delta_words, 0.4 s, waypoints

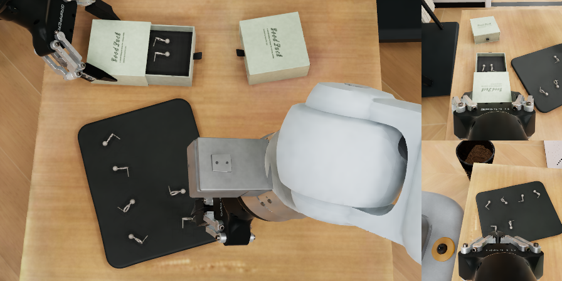R -43 659 99, -42 91 -3, -7 1 100, 5. L -152 669 320, 57 82 -4, -7 0 -100, 78. Camera 1160, -4 96 28, 100 4 0

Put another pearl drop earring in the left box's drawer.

R left 2 up 21 away 7 tipaway 0 close 5 L right 0 close 7
